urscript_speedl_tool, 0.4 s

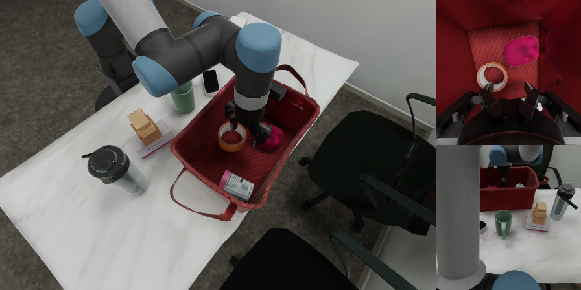R 76 503 287, 3 100 -5, 73 -5 -68, 73. Camera 603, -1 89 45, 100 1 0

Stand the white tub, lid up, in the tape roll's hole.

speedl(in_tool([0.001, 0.000, 0.000, 0.00, 0.00, 0.00]), a=5)
rq_move(37)
